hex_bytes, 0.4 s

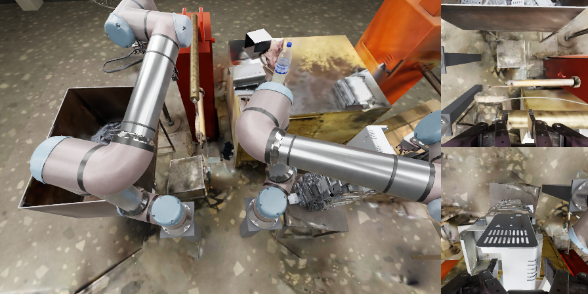R 555 585 253, 2 93 35, -100 2 -1, 69. L -191 546 659, 18 98 2, -8 -1 100, 31. Camera 1013, 0 87 50, 100 0 0

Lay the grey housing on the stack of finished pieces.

80C8027FD800800800370800800800800800800A6C
